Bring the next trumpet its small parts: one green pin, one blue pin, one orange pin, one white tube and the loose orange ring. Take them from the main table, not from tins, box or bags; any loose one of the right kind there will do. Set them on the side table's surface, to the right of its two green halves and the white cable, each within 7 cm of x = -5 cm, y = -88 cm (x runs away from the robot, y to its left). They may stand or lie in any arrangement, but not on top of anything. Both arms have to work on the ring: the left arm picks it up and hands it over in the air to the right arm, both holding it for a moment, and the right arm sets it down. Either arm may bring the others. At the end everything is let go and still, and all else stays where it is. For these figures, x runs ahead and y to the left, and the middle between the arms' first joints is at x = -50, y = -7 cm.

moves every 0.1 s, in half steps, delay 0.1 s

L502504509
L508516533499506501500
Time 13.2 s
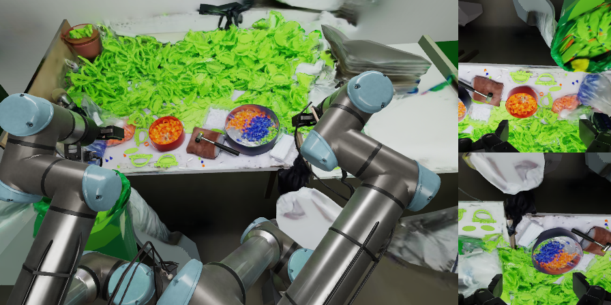C557 R555653375496588547400499493088 L403654365497588547400500493088

L513536572497512500500
L518564614496520501500
L517596656494528500500
L510632689494534500500
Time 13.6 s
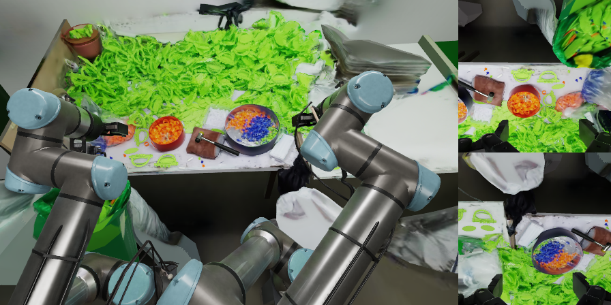C557 R555653375496588547400499493088 L404657373499589546400500498088

L498670712494540500500
L493644667497532500500
L478672669499534499500
L463698663500538497500
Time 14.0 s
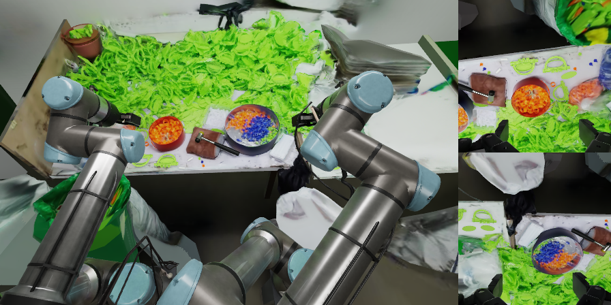C557 R555653375496588547400499493088 L405674395506590544401500512088

L468664627501530499500
L454694626503534497500
L442714615506534498500
L451674586504528499500
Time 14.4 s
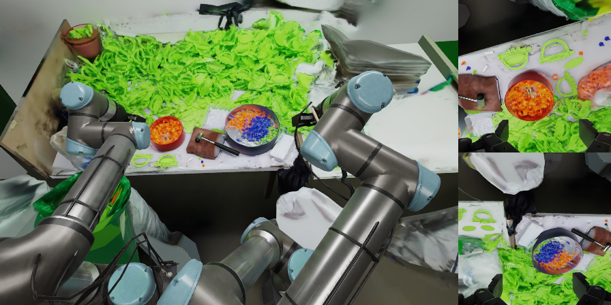C557 R555653375496588547400499493088 L401695413512589543403501526088

L443692577506530498500
L440696561507530499500
L437698550509528498500
L441682536509526498500
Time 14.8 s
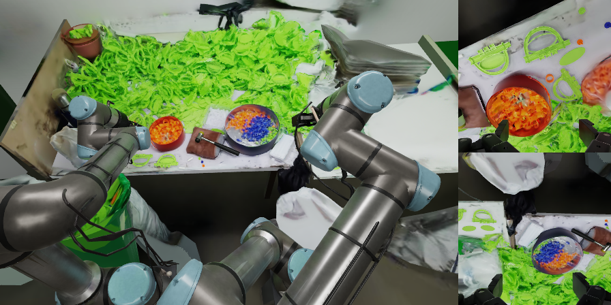C557 R555653375496588547400499493088 L394718423519588543407501538088

L455642521507520499500
L470596511504514499500
L483556505503508500500
L491530502
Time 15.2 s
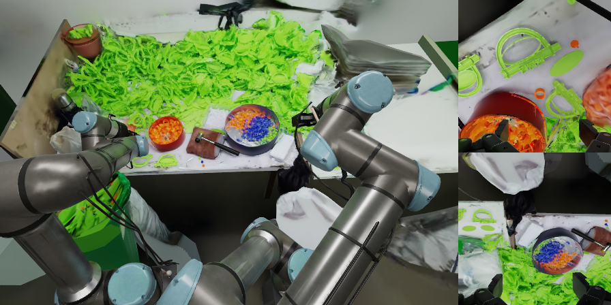C557 R555653375496588547400499493088 L389736427523587544411500546088

L496516501
L497508500
L497506500
hold
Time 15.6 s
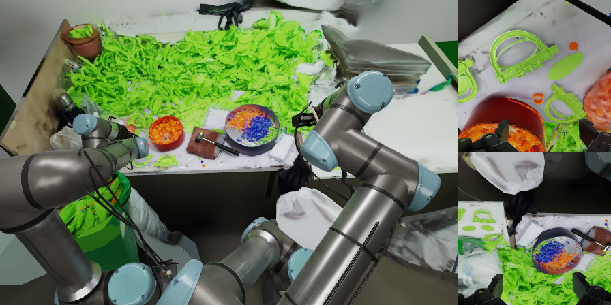C557 R555653375496588547400499493088 L388739427524587544412500547088

hold
hold
hold
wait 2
L510504499500508500460
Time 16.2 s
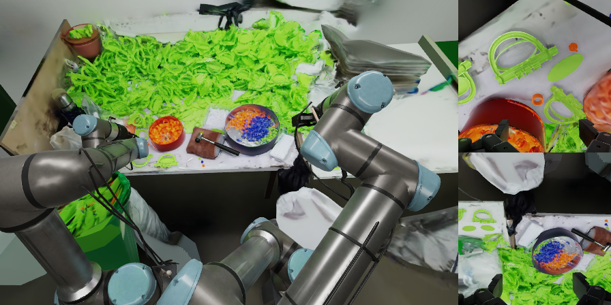C557 R555653375496588547400499493088 L388739427524587544412500547088

L518512500500516500460
L524520500500524500460
L528528502500528500490
L527532503500532500460
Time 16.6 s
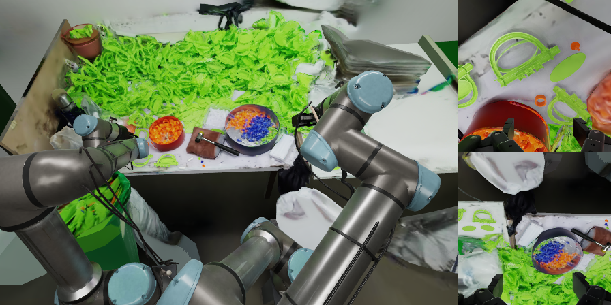C557 R555653375496588547400499493088 L389741427526587543415500552068

L525536504500532500470
L522538504500532500483
L518540505500532500483
L515540505500534500491
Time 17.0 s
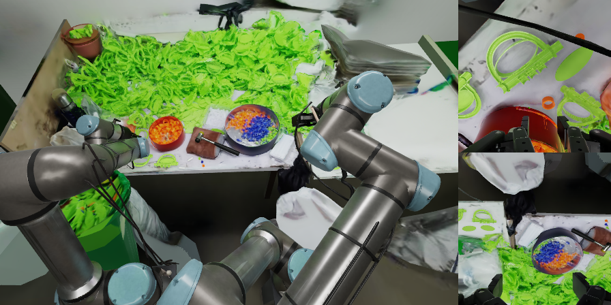C557 R555653375496588547400499493088 L392745427531587539422500563036

L514540507500534500500
L512542508500526500500
L511542509500518500500
L508538509500510500500
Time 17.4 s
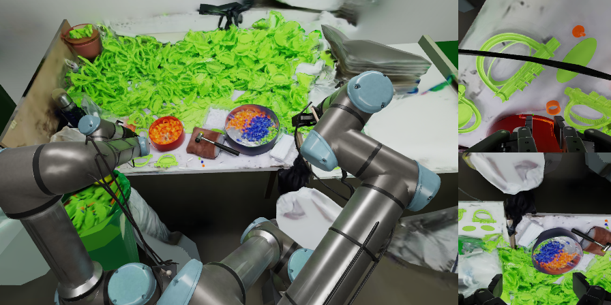C557 R555653375496588547400499493088 L394750427536587534431500572031

L507534507
L507526507
L505520506
L505514506
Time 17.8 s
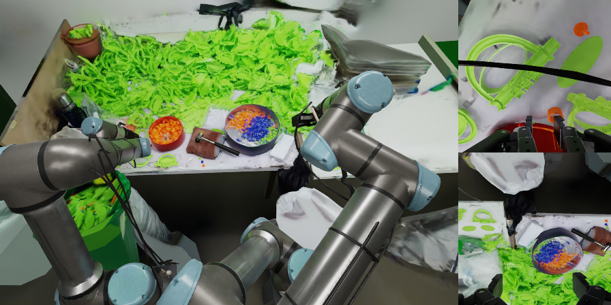C557 R555653375496588547400499493088 L395754428537587533433500574030

L504510504
L504506499
L506506492
L508506485
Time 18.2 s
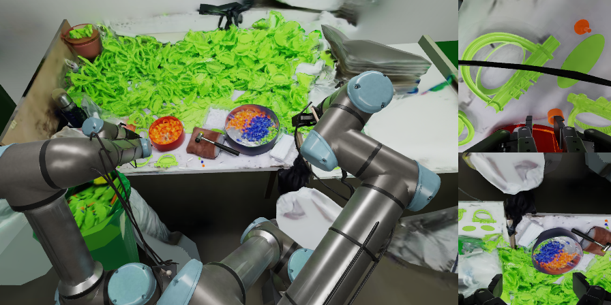C557 R555653375496588547400499493088 L395755429537587534433500575030

L510506481
L511506477
L512506474
L510506475
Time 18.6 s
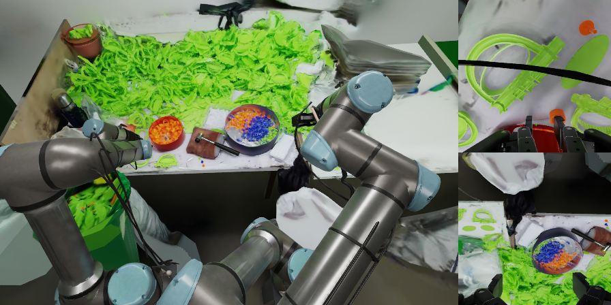C557 R555653375496588547400499493088 L396755427537586534433499575031

L509506476
L505500482
L504496489
L498486494499496499500
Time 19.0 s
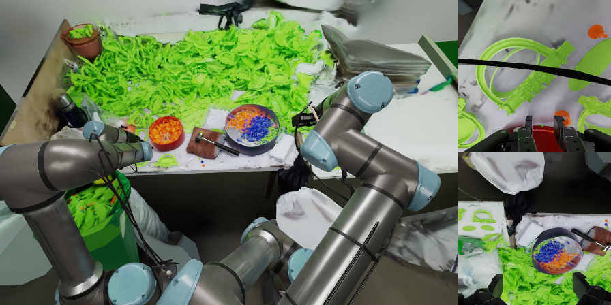C557 R555653375496588547400499493088 L396755425537586534433499575031

L493476501499492499500
L485468508500490500500
L478460514500488500500
L471458518500486500500
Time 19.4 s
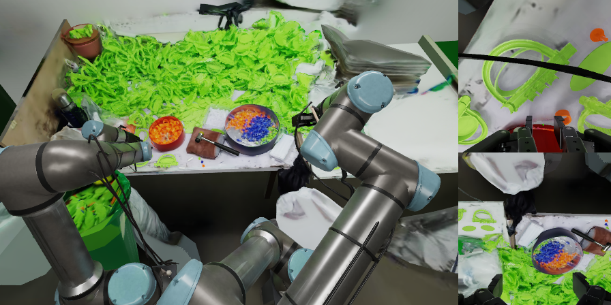C557 R555653375496588547400499493088 L396753425537587534432500573030

L468456521500486500500
L474466515500490500500
L481476512500492500500
L488484508
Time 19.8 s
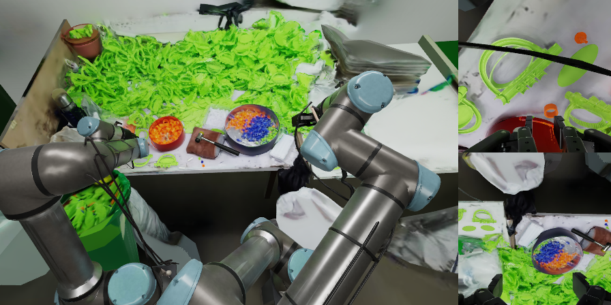C557 R555653375496588547400499493088 L393749426535587535428501569030

L494490505
L496492504
L498494504
L500494503
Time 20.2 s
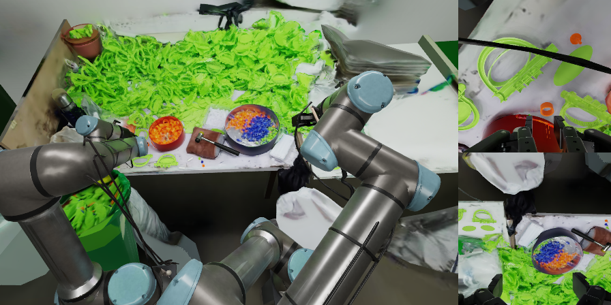C557 R555653375496588547400499493088 L392748427535587536427501568030

L500496503
hold
hold
hold
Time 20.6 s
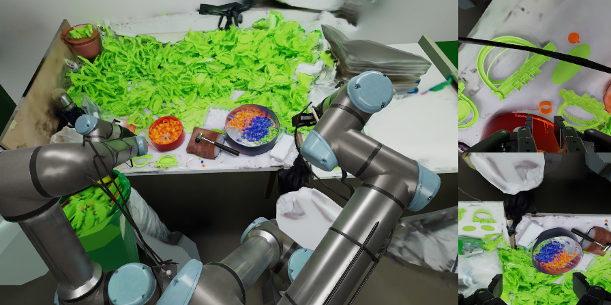C557 R555653375496588547400499493088 L391747427534587536427501568030

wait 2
L509508498500506500500
L516514497500512500500
L521522497500516500500
L521528497500518500500
L517524498500514500500
L514526501500510500500
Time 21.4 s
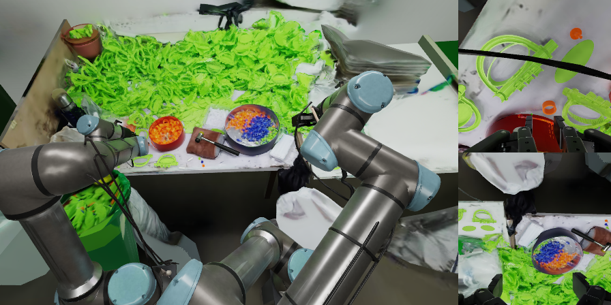C557 R555653375496588547400499493088 L393749427536587535431500572030

L513526502500506500500
L510526502
L508526503
L508526503
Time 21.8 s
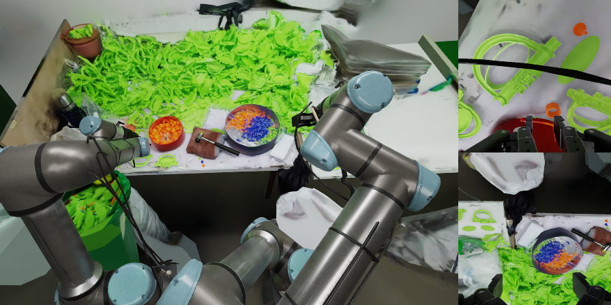C557 R555653375496588547400499493088 L395751427537587534433500574030

L507524502
L506522500
L506520500
L503518500
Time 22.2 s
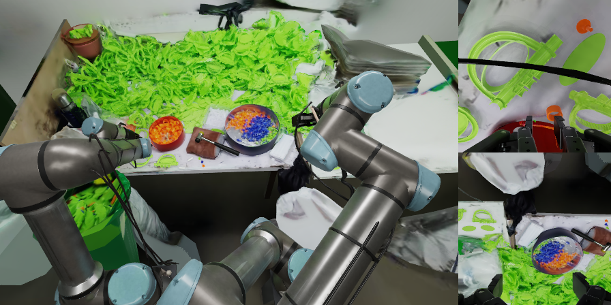C557 R555653375496588547400499493088 L395754428537587534433500574030

L503516500
L501512499
L501510499
L502508496
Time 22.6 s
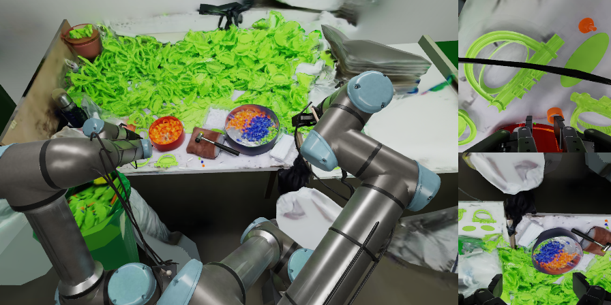C557 R555653375496588547400499493088 L396755428537586534433500574030

L502508493
L502508490
L502508487
L502508485
L502508485
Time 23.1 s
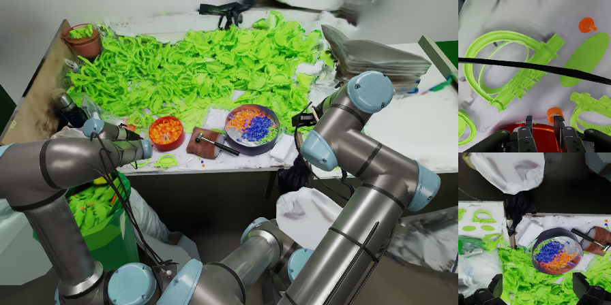C557 R555653375496588547400499493088 L396755428537586534433499574031

L502508485
L502508485
L502508485
L502508485
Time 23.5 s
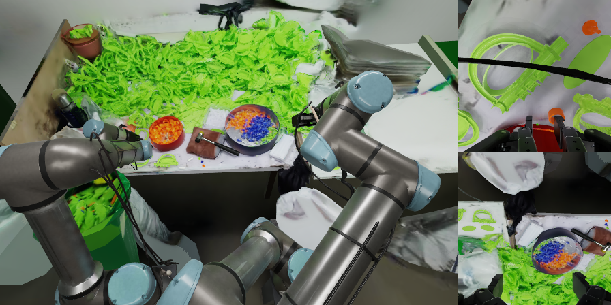C557 R555653375496588547400499493088 L396755427537586534433499574031

L502508485
L502508487
L502508487
L502508487
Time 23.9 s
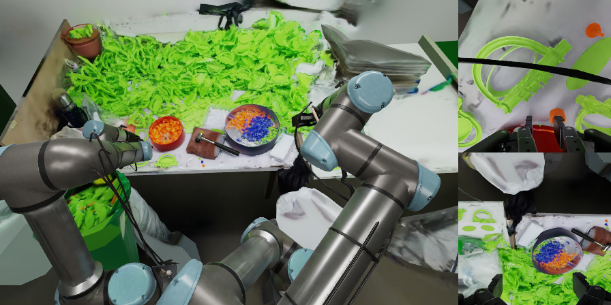C557 R555653375496588547400499493088 L396755426537586534433499574031

L501508486
L502508485
L502508485
L502508487
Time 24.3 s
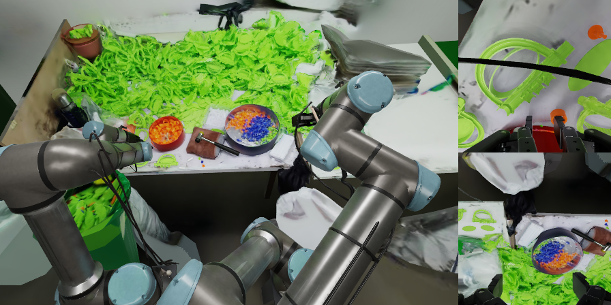C557 R555653375496588547400499493088 L396755425537586534433499574031

L501508489
L501508492
L501508492
L502508493
L502508493
L500508494
L500508494
L500508494
L500502494
L499494496
L493484498
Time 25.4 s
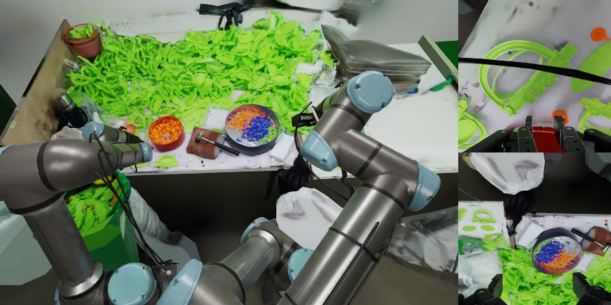C557 R555653375496588547400499493088 L396755424537586534433499574031

L488474505
L485474508
L485476510
L487484509
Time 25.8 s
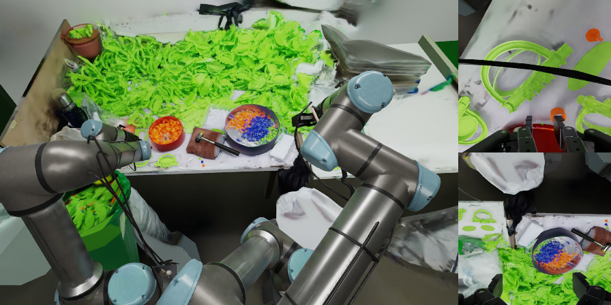C557 R555653375496588547400499493088 L395753425537587533433500574030

L488488508
L490492506497500500500
L491494505
L491494505
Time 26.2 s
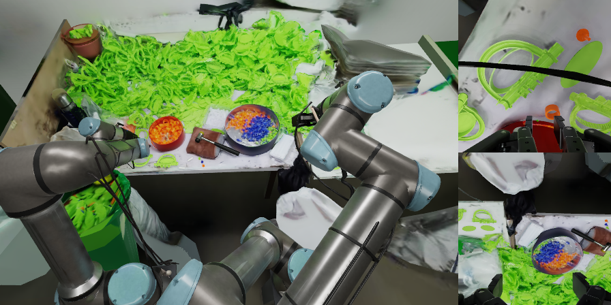C557 R555653375496588547400499493088 L394751426537587533433500574030

L493494504
L493496504
L493496504
L494496505
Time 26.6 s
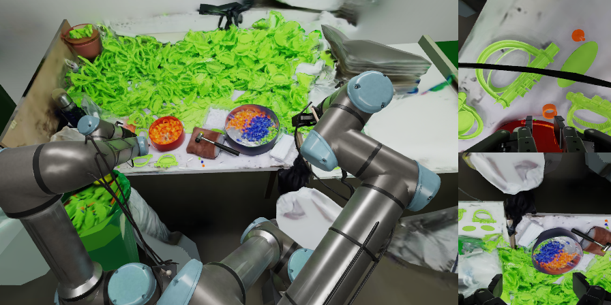C557 R555653375496588547400499493088 L393751426537587532433501574030

L494496505
L494496505
L493496504
L493498504
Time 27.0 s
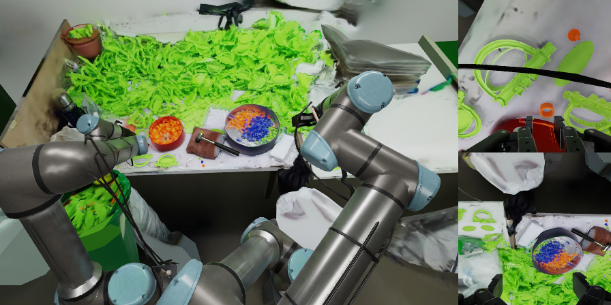C557 R555653375496588547400499493088 L393750427537587532433501574030

L494498502
L496500501
hold
hold
